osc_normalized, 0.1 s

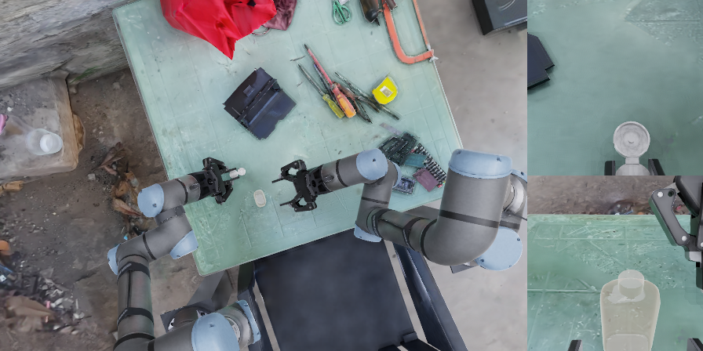R 314 55 93, 0 82 -58, 100 -1 0, 64. L 405 165 45, 0 -65 -76, -100 0 0, 23. Camera 382 38 1694, -1 3 -100, -32 -95 -2

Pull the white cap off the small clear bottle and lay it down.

[0.000, -0.015, 0.015, 0.000, 0.000, 0.000, -0.46, 0.001, 0.001, -0.005, 0.000, 0.000, 0.000, 1.00]
